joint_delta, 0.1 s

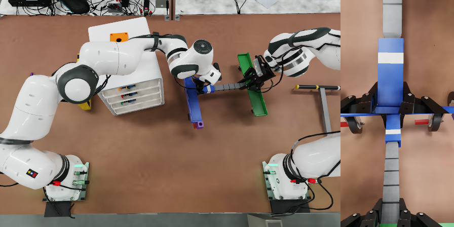R joints 0 12 7 -142 59 135 -140, 427 -357 72, -8 63 -78, 99 12 -1, 30. L joints -30 61 -46 -72 43 119 5, 400 -127 78, 0 -9 -100, -99 -13 1, 39. Camera -98 20 1039, 36 0 -93, -1 -100 -1

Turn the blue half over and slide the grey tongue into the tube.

R509499509498505517511470 L500500500500500500500461
